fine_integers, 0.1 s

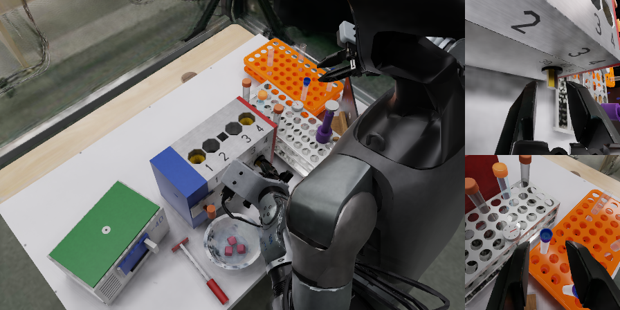R 267 -222 139, 60 57 -55, 69 -73 -1, 33. L 190 40 103, 71 -45 -54, 2 -76 65, 27. Camera -75 345 773, 41 -36 -84, -66 -75 0
26691,-22153,13891,-23218,-9183,-12392,3317,18971,3966,10275,22763,3755,9458,2669

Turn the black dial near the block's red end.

26683,-22181,13893,-23231,-9172,-12390,3400,18453,3272,10370,22662,3724,9120,2630
